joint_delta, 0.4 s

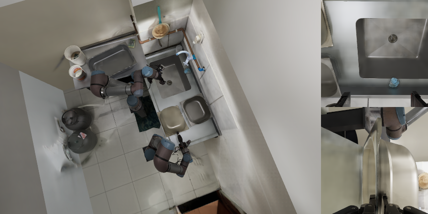R joints 45 -77 130 -67 -47 -76, 343 -188 94, -1 98 -18, 5 18 98, 12. L joints 71 -127 112 -101 -81 -16, 368 349 387, 48 0 -88, 0 100 0, 88. Camera 161 -149 1784, 6 17 -98, 94 -34 0

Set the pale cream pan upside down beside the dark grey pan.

R486525515428486522488
